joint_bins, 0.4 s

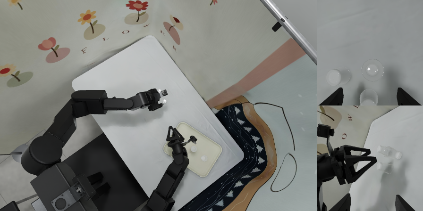R joints -27 15 28 -83 -88 -4 50, 504 -10 133, 36 90 -26, 28 -37 -89, 49. L joints 38 -27 -45 88 40 22 -67, 548 165 88, 53 -15 -83, -27 -96 0, 59. Camera 389 -47 1421, 10 14 -99, 81 -59 0

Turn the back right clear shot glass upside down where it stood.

128 128 128 128 128 128 128 128 127 129 127 124 128 127 131 153
